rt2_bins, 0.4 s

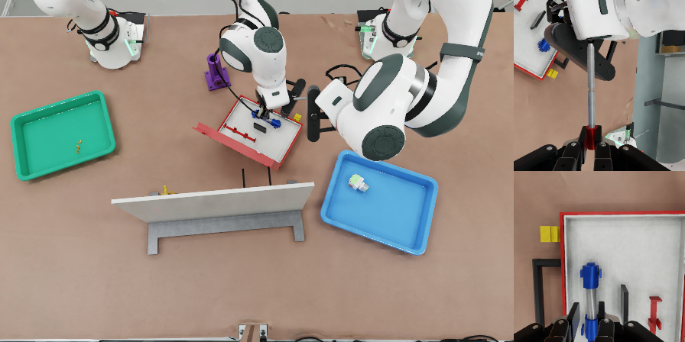R 306 60 83, -1 2 -100, 89 -46 -2, 25. L 382 223 300, -71 -4 -70, -70 -5 71, 12. Camera 850 35 1043, -33 -1 -94, 0 100 -1

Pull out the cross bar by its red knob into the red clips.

0 132 89 147 128 128 128 184 128 117 119 123 113 122 255
